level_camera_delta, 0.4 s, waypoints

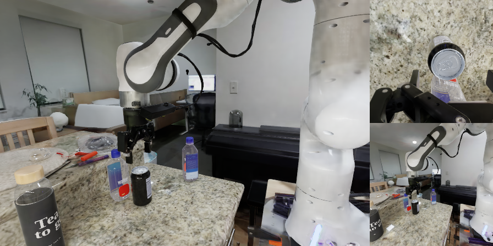R -153 253 578, 0 100 0, -43 0 -90, 87. Camera 420, -1 24 97, 100 2 0

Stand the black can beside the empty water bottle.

R497573501500500500501
